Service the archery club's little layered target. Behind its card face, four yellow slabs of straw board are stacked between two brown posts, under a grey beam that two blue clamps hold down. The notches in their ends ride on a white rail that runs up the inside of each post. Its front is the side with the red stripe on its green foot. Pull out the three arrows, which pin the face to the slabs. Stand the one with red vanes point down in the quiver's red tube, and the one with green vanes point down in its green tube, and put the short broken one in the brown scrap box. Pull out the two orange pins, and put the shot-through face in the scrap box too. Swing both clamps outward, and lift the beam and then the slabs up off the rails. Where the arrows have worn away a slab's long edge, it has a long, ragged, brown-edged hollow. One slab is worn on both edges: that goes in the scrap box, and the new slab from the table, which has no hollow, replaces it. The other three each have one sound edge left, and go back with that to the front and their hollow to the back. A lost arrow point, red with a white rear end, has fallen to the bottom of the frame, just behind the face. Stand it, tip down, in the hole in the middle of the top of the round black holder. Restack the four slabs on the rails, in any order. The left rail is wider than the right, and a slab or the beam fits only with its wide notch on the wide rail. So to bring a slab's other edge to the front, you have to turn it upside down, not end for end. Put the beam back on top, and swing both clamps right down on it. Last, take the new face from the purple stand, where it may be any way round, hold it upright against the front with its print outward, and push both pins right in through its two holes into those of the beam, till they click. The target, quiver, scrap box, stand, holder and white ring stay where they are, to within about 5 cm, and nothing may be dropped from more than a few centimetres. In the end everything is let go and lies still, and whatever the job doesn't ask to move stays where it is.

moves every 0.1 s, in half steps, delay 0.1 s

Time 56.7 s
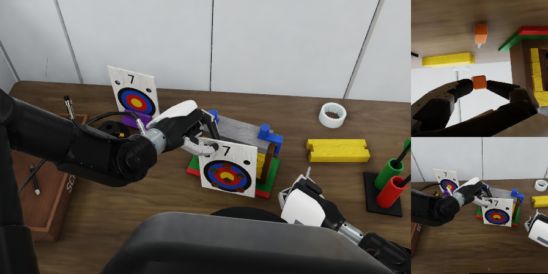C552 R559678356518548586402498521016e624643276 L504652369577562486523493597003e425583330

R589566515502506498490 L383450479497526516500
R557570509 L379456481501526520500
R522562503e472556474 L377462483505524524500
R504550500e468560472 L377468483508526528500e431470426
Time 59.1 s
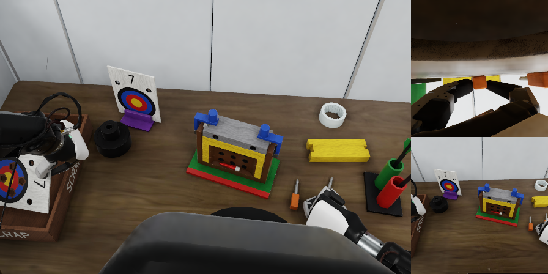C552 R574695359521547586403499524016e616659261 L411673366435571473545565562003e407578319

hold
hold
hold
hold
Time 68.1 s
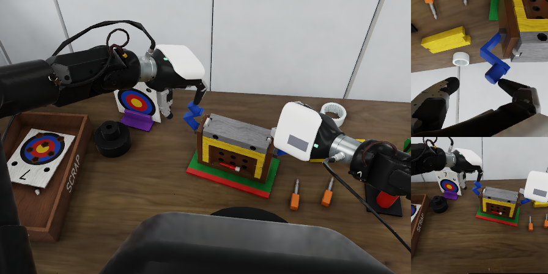C552 R552648370522575562405501532054e621619300 L487646394505600494584499554055e426581331

R555526483492502500500 L449528515490484495500
R541520489 L463524510492488496500
R534524492494502500500 L474522508494490496500
R528524492494502498500 L480520505496492496500
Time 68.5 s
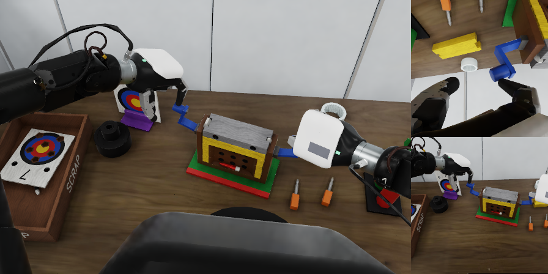C552 R560650367521578560405501532054e626615293 L478650396510599489578499562055e421585330

R524524493 L482520503496492496500e484526497
R518520493496500498500e507486492 L486514503496494496500e486524497
R516520495e506484494 L488512505498494498500
R516514499496502500500 L488514505498496498500
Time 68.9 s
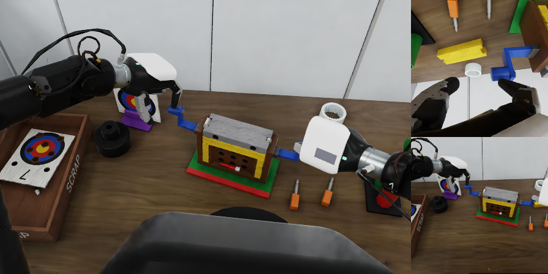C552 R563654366521579557405502532054e628615290 L475653397513598487575499566055e419589330

R514512499 L490514503498496498500
R514512499 L488514503498496498500
R512512499 L494510502
R510510499 L496504502
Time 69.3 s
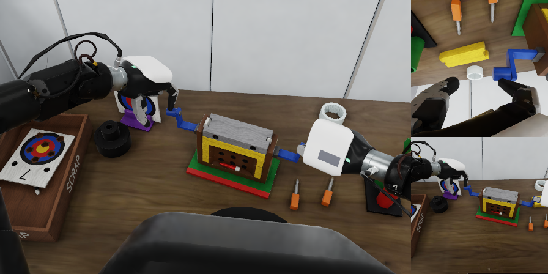C552 R565656365520580556405501532054e628614289 L473656397514598486574500568055e419591330

R506506502
R504502502
R504502502
hold
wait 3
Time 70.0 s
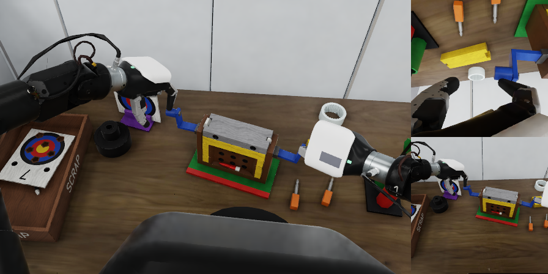C552 R566657365521580556405502533054e629614289 L472656397514598486573499568055e418591329

R502476500500502500500 L510476499498496496523
R502452498500504500500 L518450499496496494523
R511440491500514498500 L542456495493494490514
R513440485502520498500 L566470494491494485505
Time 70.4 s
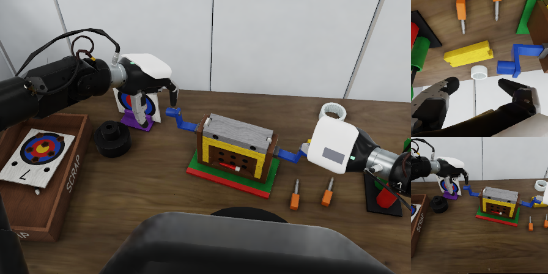C552 R567653365523581554407502536054e629611288 L474652397518597483571499570073e419590329

R515448481504520500500 L571490488489496485500
R513452477502520500500 L577502481487498487500e525526517
R517454475500520500500 L579506481485496487500e527530516
R517450475502520500500 L583506483485496485500
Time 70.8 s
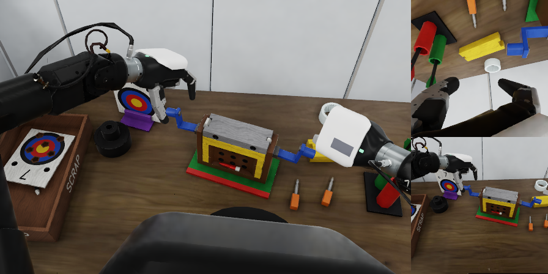C552 R571645361531581549413503550054e630607286 L487649396529593478567496574074e422590331

R509464483504512500500 L555508487491500491500
R500480492 L555506485492498493500
R498494498 L563504484487494489500
L571502484487494487500
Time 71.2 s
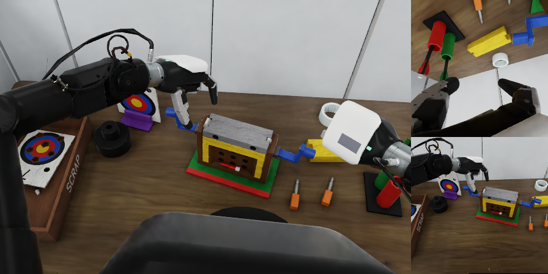C552 R572639358534581548417502556054e631604285 L498650393537588472565496576074e427594334

L557504484491500491500
L547506485492500494500
L539504490492498494500
L538502492494498494500
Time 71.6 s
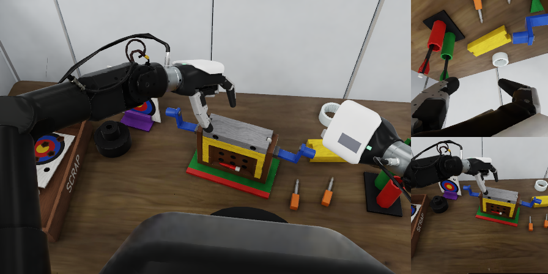C552 R572639358535580548417502556055e631604285 L509650391544584467563497578074e432596335

L534502492494498494500
L526502492496498496500
L520502495496498498500
L518502495
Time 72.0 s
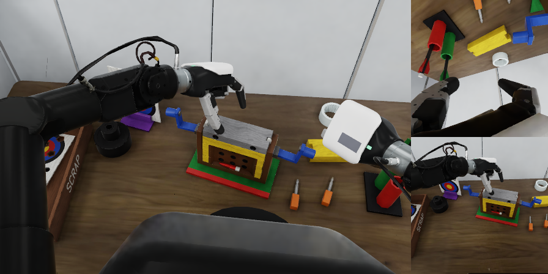C552 R572639358535580548417502556055e631604285 L514650390547581465562498579074e434598336

L520502493496500498500
L518502495496498496500
L518500495
L510502497
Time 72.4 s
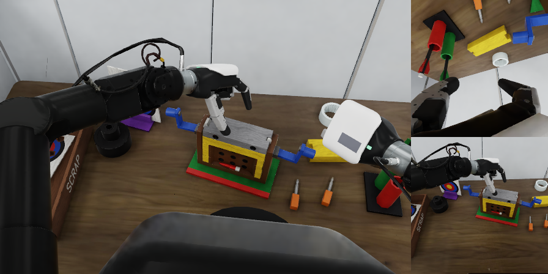C552 R572639358535580548417502556055e631604285 L517650389549579464561498579074e436598337

L506502498
L504502498
L504502498
hold
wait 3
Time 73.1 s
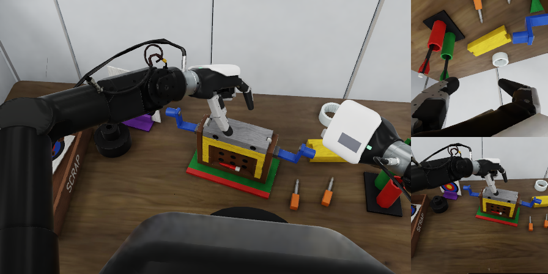C552 R572639358535580548417502556055e631604285 L518650389550579464560498580074e437599337

hold
L500518498
L502532496
L502540494
L500538494
L500528496
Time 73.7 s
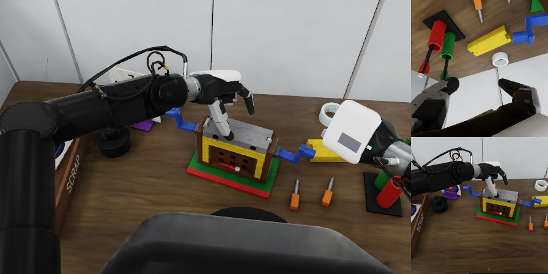C552 R572639358535580548417502556055e631604285 L519655388550579464560498580074e437601337

L498522498
L498518500
L498518502
L498520502
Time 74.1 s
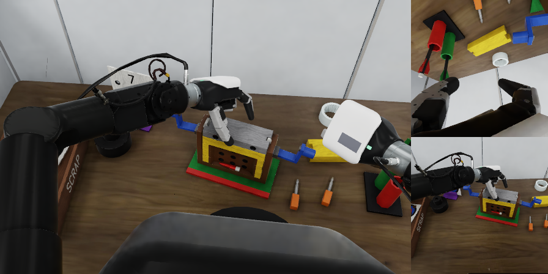C552 R572639358535580548417502556055e631604285 L519658388550579464560499580074e438604337

L498520500
L498516500
L498510500
L498506500
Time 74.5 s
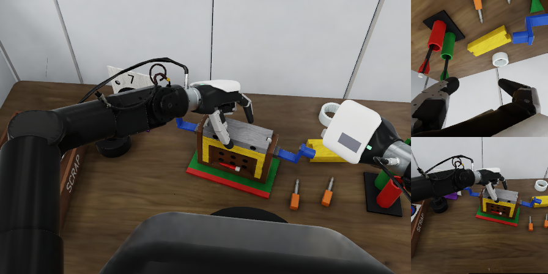C552 R572639358535580548417502556055e631604285 L519661388550579464560499580074e438606337

hold
hold
hold
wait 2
L498500500500502500460
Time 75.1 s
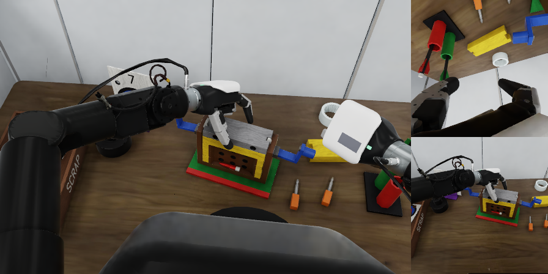C552 R572639358535580548417502556055e631604285 L519661388550579464560499580074e438606337

L500500500500500500460
L500500502500500500483
L500500500500500500485
L500500500500500500485
L500500500500500500485
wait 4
L500474500
L500450500
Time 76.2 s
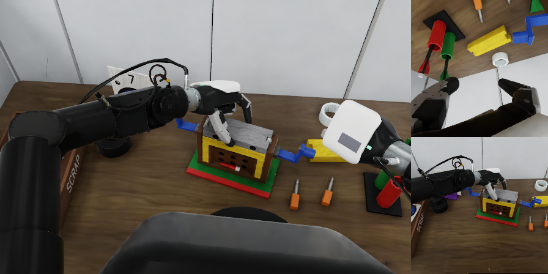C552 R572639358535580548417502556055e631604285 L519661388550579464561498579059e438606337

L488438495
L477432491504504496490
L453458483504504496490
L435484480
